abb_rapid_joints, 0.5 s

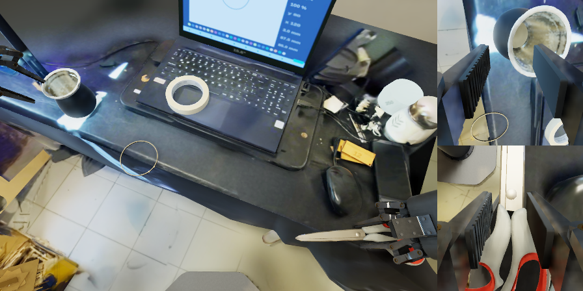R joints -9 43 -14 -105 87 61 -37, 347 -300 54, -2 24 -97, 100 8 0, 28. L joints -126 -89 107 -98 -14 113 -88, 612 346 141, 28 -13 -95, 86 -41 31, 37. Camera 307 -27 546, 41 0 -91, 0 -100 0
T_ROB_R: MoveAbsJ [-8.6,42.9,-14.1,-105.4,87.3,60.6,-37.4], vmax, fine, tool0;
T_ROB_R: g_MoveTo 28.1;
T_ROB_L: MoveAbsJ [-125.6,-89.5,106.9,-97.6,-14.4,112.9,-88.0], vmax, fine, tool0;
T_ROB_L: g_MoveTo 36.9;

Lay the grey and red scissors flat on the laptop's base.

T_ROB_R: MoveAbsJ [-6.6,42.9,-15.2,-105.8,88.7,60.4,-37.3], vmax, fine, tool0;
T_ROB_R: g_MoveTo 17.8;
T_ROB_L: g_MoveTo 38.3;
